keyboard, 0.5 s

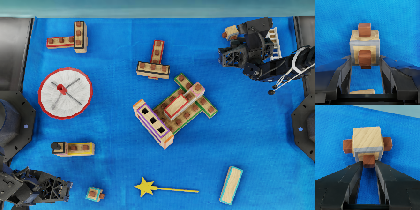R 226 771 446, -18 58 80, 98 -1 22, 13. L -293 758 15, 1 100 0, -99 1 17, 31. Camera 791, -2 95 30, 100 2 0

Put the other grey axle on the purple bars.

R> r35 w3 i1 x13 L> d13 r44 w9 i3 q2 l2 x31
